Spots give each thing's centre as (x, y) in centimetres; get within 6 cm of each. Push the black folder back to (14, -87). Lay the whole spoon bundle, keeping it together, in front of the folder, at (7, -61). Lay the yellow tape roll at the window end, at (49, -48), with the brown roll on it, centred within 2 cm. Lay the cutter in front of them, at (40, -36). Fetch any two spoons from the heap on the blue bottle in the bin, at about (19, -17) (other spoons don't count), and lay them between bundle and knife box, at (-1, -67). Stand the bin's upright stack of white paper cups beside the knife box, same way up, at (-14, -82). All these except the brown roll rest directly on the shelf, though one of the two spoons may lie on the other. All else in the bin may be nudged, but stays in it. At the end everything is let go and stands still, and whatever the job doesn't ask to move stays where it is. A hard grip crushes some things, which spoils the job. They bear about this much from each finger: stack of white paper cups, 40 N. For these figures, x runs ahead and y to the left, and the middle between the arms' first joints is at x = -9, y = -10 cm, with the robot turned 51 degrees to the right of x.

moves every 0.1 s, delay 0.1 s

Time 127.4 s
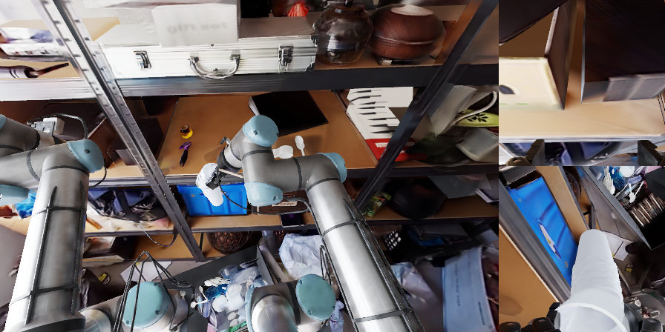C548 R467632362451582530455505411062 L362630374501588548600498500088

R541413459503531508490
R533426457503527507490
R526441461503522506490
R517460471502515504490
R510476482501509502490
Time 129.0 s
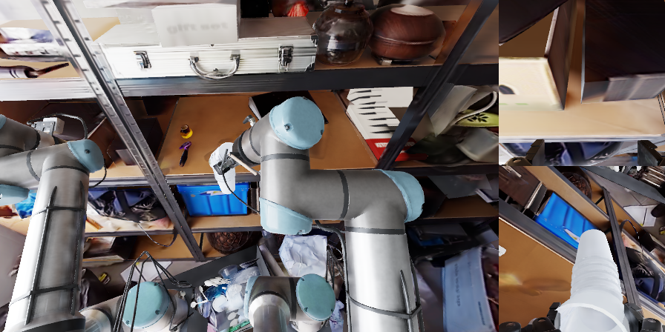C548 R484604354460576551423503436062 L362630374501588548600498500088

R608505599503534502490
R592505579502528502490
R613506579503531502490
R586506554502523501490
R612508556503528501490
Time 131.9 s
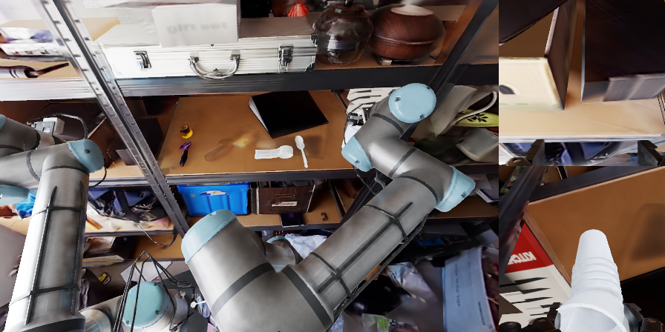C548 R594612397520569569404502527062 L362630374501588548600498500088

R500512514499502500490
R500513515
R500514516499503500490
R500514516499503500490
R500514516499503500490
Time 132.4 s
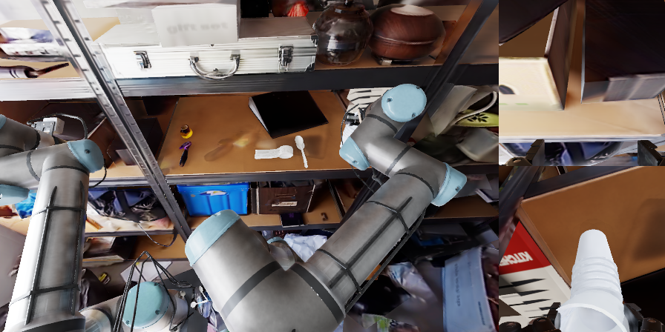C548 R594615401522570569404502528062 L362630374501588548600498500088

R500514515
R501514515499503500490
R501512514
R502511513
R502509511
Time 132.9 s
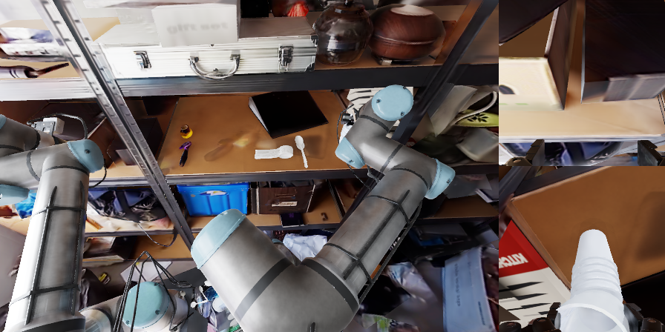C548 R594619406524570567405502531062 L362630374501588548600498500088

R502508510
R501506507500500500526
R501504504500500500526
R500503502500500500526
R500502501500500500526
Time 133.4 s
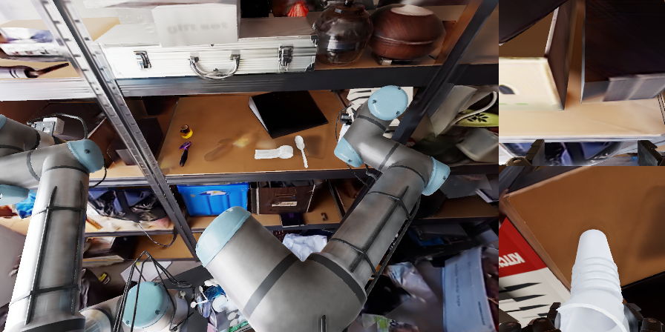C548 R594620408524570567405502532062 L362630374501588548600498500088

R500501501500500500525
R500501501500500500510
hold
hold
hold
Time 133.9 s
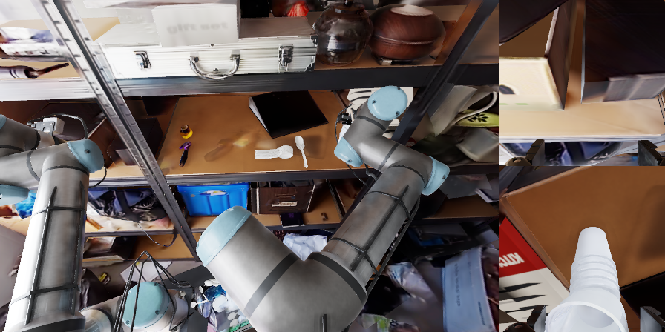C548 R594621408524570567405502532087 L362630374501588548600498500088

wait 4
R500498495
R499495491
R499493487
R499491485
R499491484
R499490484
R498490483
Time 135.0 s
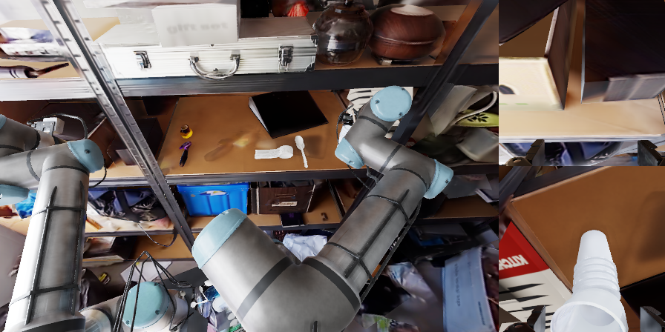C548 R594619405524570567405502532087 L362630374501588548600498500088

R498490483
R498489483
R498489483
R497489483
R496488484
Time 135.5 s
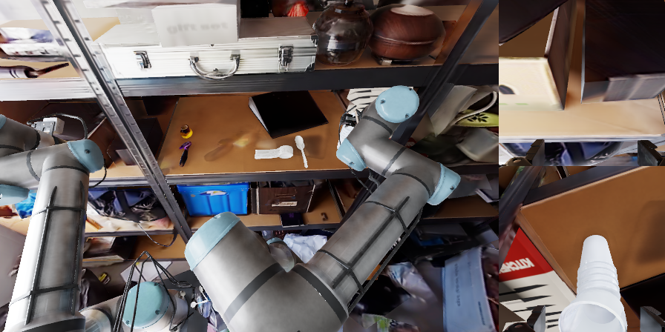C548 R594616400524570567405502532087 L362630374501588548600498500088

R495488484
R495488484
R495488484
R495488484
R494488484
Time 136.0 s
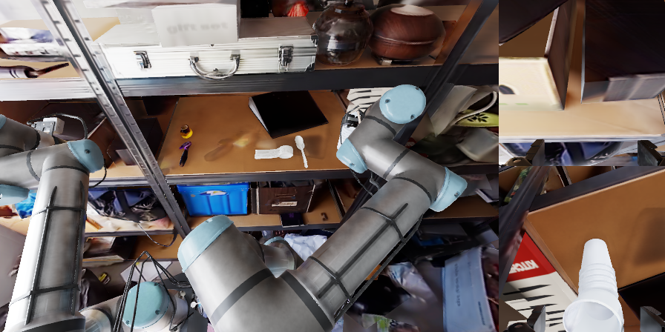C548 R593613395524570567405502532087 L362630374501588548600498500088

R494488484
R494488484
R494489485
R496491488
R497494492
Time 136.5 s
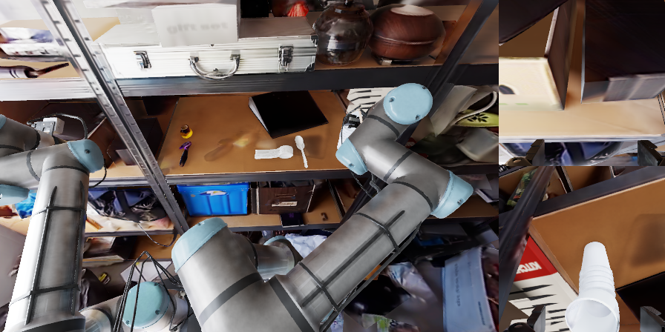C548 R591610391524570567405502532087 L362630374501588548600498500088

R498496495
R499497498
R499498499
R500498499
hold
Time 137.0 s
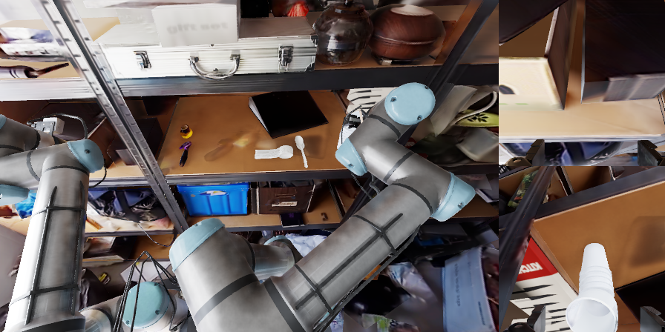C548 R591609389524570567405502532087 L362630374501588548600498500088

hold
hold
hold
hold
hold
hold
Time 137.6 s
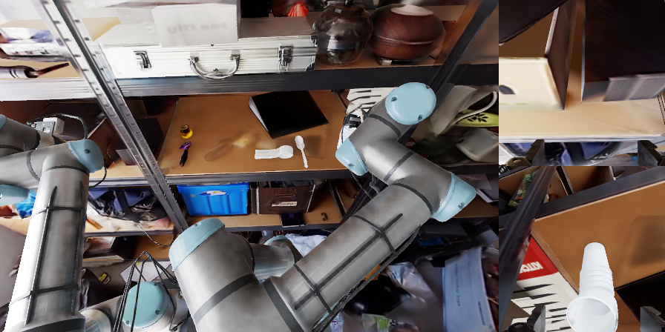C548 R591609389524570567405502532087 L362630374501588548600498500088

hold
hold
hold
hold
hold
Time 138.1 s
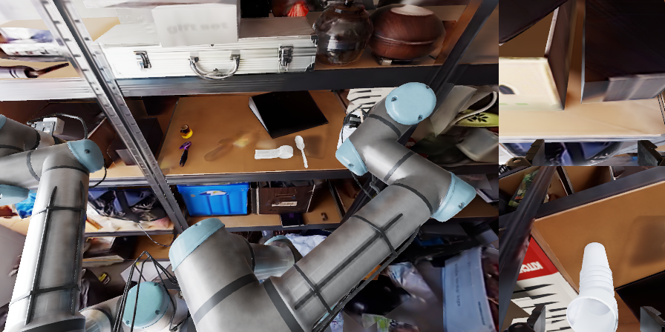C548 R591609389524570567405502532087 L362630374501588548600498500088

hold
hold
hold
hold
hold
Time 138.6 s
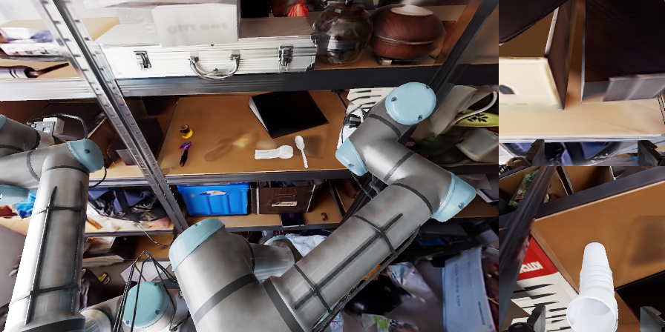C548 R591609389524570567405502532087 L362630374501588548600498500088

done
